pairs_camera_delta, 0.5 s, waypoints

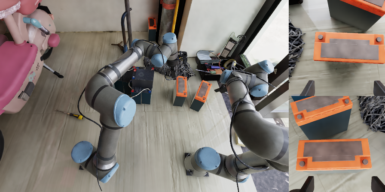R 500 -66 1051, -44 26 86, 50 -72 48, 88. L 214 -151 1076, 27 54 79, -8 84 -54, 88. Camera 1075, 1 -55 -84

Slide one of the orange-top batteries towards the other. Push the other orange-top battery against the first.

R: position x=+2 y=+1 z=+7 rotation rx=+0.0 ry=-1.0 rz=-1.4 | L: position x=+10 y=+15 z=+27 rotation rx=-0.2 ry=+1.3 rz=+2.2
